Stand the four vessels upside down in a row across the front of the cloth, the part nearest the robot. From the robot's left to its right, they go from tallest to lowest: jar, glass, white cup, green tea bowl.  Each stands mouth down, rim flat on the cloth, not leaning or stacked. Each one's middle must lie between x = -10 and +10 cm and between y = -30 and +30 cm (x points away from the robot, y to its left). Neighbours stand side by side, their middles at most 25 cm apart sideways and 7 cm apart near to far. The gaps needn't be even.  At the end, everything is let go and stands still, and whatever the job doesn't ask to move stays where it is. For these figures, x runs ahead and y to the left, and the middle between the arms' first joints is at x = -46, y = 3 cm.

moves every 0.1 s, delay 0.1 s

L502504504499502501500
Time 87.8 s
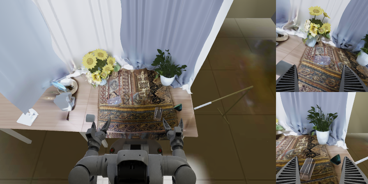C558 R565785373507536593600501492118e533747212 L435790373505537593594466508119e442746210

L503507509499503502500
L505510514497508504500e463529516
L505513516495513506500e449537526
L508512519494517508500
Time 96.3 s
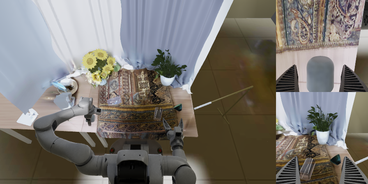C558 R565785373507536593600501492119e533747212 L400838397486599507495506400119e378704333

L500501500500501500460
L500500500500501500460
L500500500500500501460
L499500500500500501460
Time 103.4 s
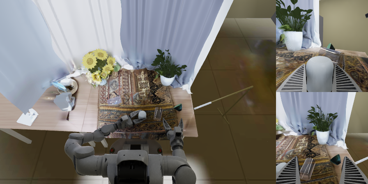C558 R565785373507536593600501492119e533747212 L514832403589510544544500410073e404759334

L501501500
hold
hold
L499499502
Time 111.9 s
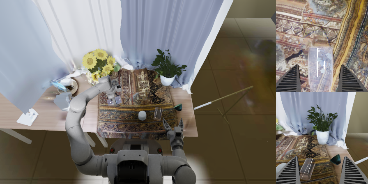C558 R565785373507536593600501492119e533747212 L449832439508599509528507404108e418706361

L501508500500501500500
L501507500
L501506500
L500506500
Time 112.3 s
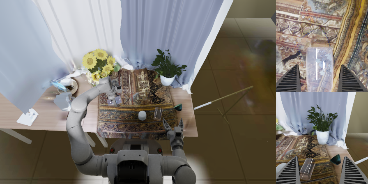C558 R565785373507536593600501492119e533747212 L449835438508599509527506404108e419708362

L500504500
L500504500
L501505501
L501504500
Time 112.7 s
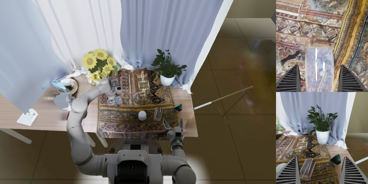C558 R565785373507536593600501492119e533747212 L449837438508599509527506404108e419709362

hold
hold
hold
hold
L500499500500500500460
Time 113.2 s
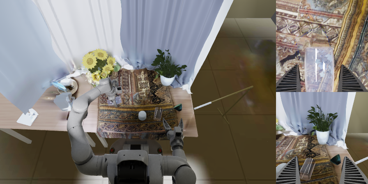C558 R565785373507536593600501492119e533747212 L449838439508599509527506404108e420710362

L500499500500500500460
L500500500500500500460
L500500500500500500460
L499499501500500500460
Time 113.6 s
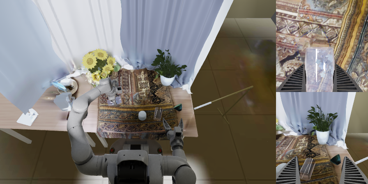C558 R565785373507536593600501492119e533747212 L449838438508599509527506404076e420710362

L499499501500500500460
L500499500
L500500500
L500494500501500499490
L500489500
L500482500504497495490
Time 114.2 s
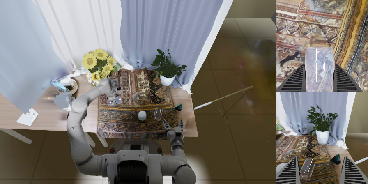C558 R565785373507536593600501492119e533747212 L449837438508599510526507404076e417709361

L501478499507495492490
L496480496508494490490
L495484495509494488490
L494489493509493488490
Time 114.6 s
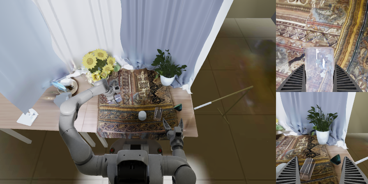C558 R565785373507536593600501492119e533747212 L451829439519596521532514406076e403707355

L495493491509493488490
L497494491509494487490
L497495490509494487490
L496497492507495491490
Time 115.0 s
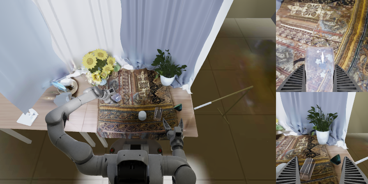C558 R565785373507536593600501492119e533747212 L451825437533587536543520412076e386709342

L497499493504497494490
L500499496502498496490
Le496505494
hold
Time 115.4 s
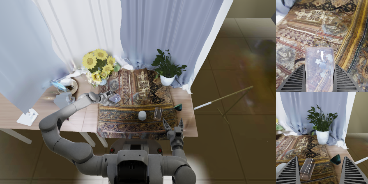C558 R565785373507536593600501492119e533747212 L450825436538582542547522415076e380711335

L499503497
L498502498
L498501499
L498501500
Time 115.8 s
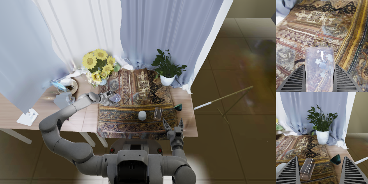C558 R565785373507536593600501492119e533747212 L450824435539582543548522415076e379712334

L498500500
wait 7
L499499499502499498490
L500498498503498497490
L502497494506497492490
L503495493509495488490
L500496489510493486490
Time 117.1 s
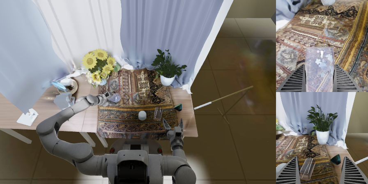C558 R565785373507536593600501492119e533747212 L450822435542576550552524418076e376713330

L500496488510493485490
L500498486510493485490
L499499485510493485490
L500499484510493485490
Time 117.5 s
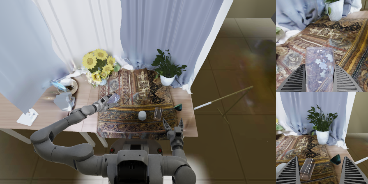C558 R565785373507536593600501492119e533747212 L450819433550557565565525428076e371717320

L499498485510493485490
L498499484510492485490
L498499484510492485490
L500500481510493485490
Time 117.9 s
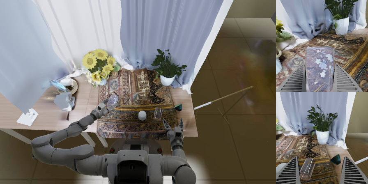C558 R565785373507536593600501492119e533747212 L448817428552536578577520439076e371724316

L501500481510492485490
L501501478509492485490
L501502476509492485490
L499504474508491486490
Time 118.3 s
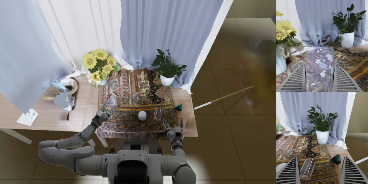C558 R565785373507536593600501492119e533747212 L447815422548513587586513451076e375738316

L499506472507491486490
L499509474506492489490
L500513477504494492490e517535485
L500511484502496495490e511524486
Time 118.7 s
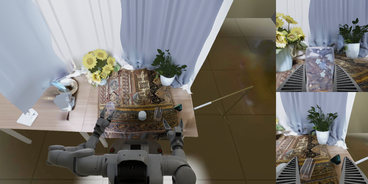C558 R565785373507536593600501492119e533747212 L445816414539498592592504461076e381752315

L500516484500497497490
L500513490500498497490
L500510493
L500505496
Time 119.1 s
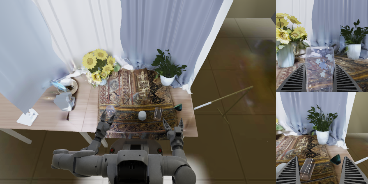C558 R565785373507536593600501492119e533747212 L445820410535494594594501465076e385760311

L499504498
L499505499500499499490
L499506499e504509492
L499505499e504509490
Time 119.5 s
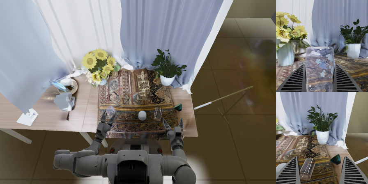C558 R565785373507536593600501492119e533747212 L445822409534493594594501466076e387762310

L499510495
L499509496
L499506499
L499503500
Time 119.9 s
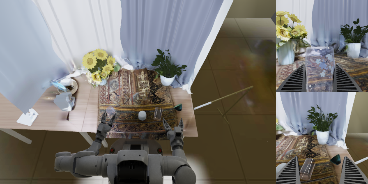C558 R565785373507536593600501492119e533747212 L445825408534494594594501466076e388764308

hold
hold
hold
L499499500500499499535
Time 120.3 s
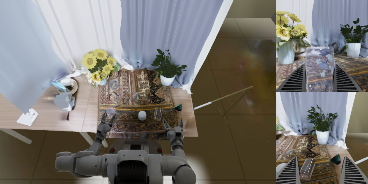C558 R565785373507536593600501492119e533747212 L445825408534494594594501466076e388764308

L499500499500499499535
L500500499500499499531
L500499500500500500507
hold
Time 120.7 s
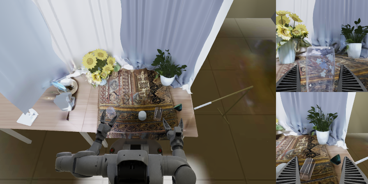C558 R565785373507536593600501492119e533747212 L445825408533493594594500467108e389765308

hold
hold
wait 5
R500501493500500500495 L499500494
R500502487500500501495 L496499490
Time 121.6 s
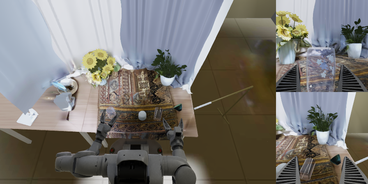C558 R565785373507535593600500492117e533746211 L445825408533493594594500467108e388764308

R502507479497497506500 L487498480
R504510475494494510500e517487489 L482497471
R504507483495496507500e523491490 L486499479e490496481
R498510492494495508500 L485498479499499500500e488493480
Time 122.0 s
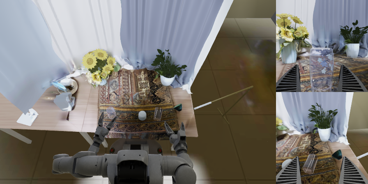C558 R566787366500539592600509496114e535742209 L441823401534493594594500466108e385763304

R498512497492493513500 L482502469497499501500
R497507501495495509500e527525510 L486502477
R493511510495496507500e533531517 L489497486
R490519515492495509500 L490493487
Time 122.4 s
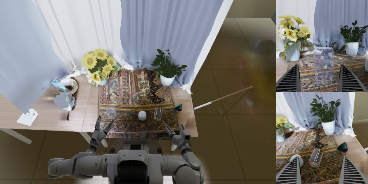C558 R566791365488546588597522502114e545750212 L436824393533496594594501467108e381760298

R485521522493498505500 L492494489
R482520527495501499500 L495496494e496496490
R481519526495502497500 L496496497e497498490
R482517527497504495500 L497503495
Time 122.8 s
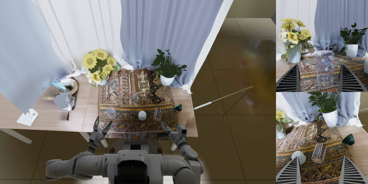C558 R560801372485554583596528500114e553765223 L434821390534494594594501466108e379758296

R481516527499507492500e494517519 L497503498
R487511518500505494500e498508510 L497501501
R489510518500506493500 L497500501
R486515521500508491500 L497500501
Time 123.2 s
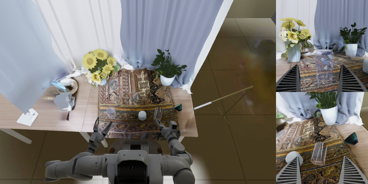C558 R553807380494557582598521493114e551772230 L434821389534495594594501466108e379758294

R489509517501505493500 L497501501
R493508515501505494500 L497501501
R492510515501506494500 L497501501e499500493
R491509515501505495500 L497501501e499500492
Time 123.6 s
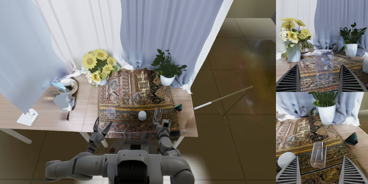C558 R548813385507558581598510484114e548775235 L434821389534495594594501466108e379758294

R494507513501504495500 L498505497
R496504509501503497500 L498503499
R498503508501502498500 L498501501
R499504507501502498500 L498500501
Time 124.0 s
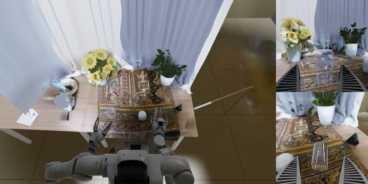C558 R545817390515557581598504479114e544777239 L434821389534495594594501466108e379758293

R498504507
R498503506501502499500 L498500501
R499502505 L498500501
R499502505500502498500 L498500501e499500493
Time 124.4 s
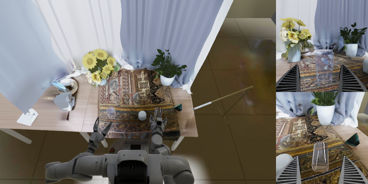C558 R544818391518556581597502477114e544778241 L434821389534495594594501466108e379758293

R500501504 L498500501e499500492
R499502504 L499505496
R500503503 L499503498
R500502502 L498500500
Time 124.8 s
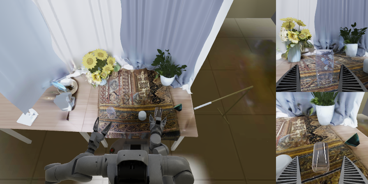C558 R544819393520556581597501475114e542779242 L434821389534495594594501466108e379759291

L498500501
R501499501 L498500501
R501499501 L498500501
R500499501 L498500501
R500499501 L498500501
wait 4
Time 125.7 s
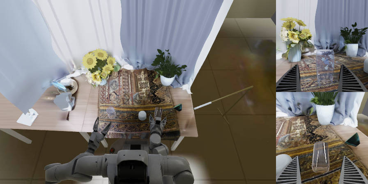C558 R544820393520556580597501475114e542779243 L434821389533495594594501467108e379759291

R501500503
R501500504
R503511513
R504521520
R503517517
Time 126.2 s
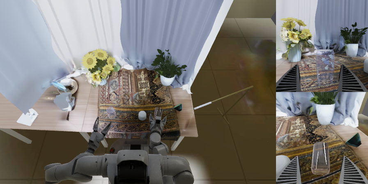C558 R545823396521556580597500475114e542780245 L434821389533495594594501467108e379759291

R502514514
R502515512500501501500
R501514511
R501511509
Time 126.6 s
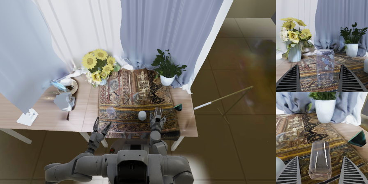C558 R546829401521556580597500474114e542782250 L434821389533495594594501467108e379759291

R501508507
R501508505
R501507504
R501506504
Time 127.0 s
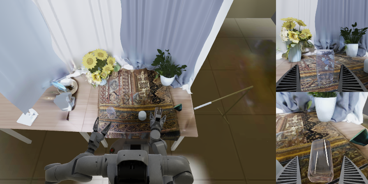C558 R546832404521556580597500474114e542783252 L434821389533495594594501467108e379759291

R501505504
R501506503
R501504502
R501503501
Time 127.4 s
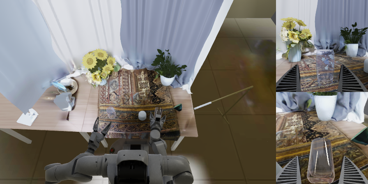C558 R546835405521556580597501474114e542783253 L434821389533495594594501467108e379759291

R501502501
R501502501
hold
hold
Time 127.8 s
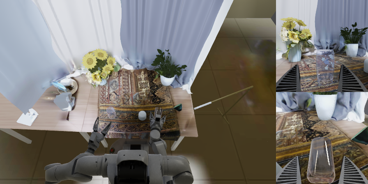C558 R546835405521556580597501474114e542784253 L434821389533495594594501467108e379759291

hold
R501500500500501500460
R501500500500501500460
R500500500500500500460
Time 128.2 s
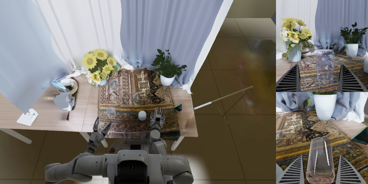C558 R546835405521556580597501474094e542784253 L434821389533495594594501467108e379759291

R499500500500500500460
R499500500500500500460
R499500500500500500460
hold
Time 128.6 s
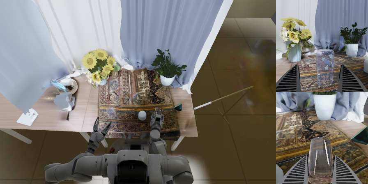C558 R546835405522556580596501474069e542784253 L434821389533495594594501467108e379759291

hold
R499495500
R500491500
R497479501501497497490
R494471501502494495490
R494470502503491493490
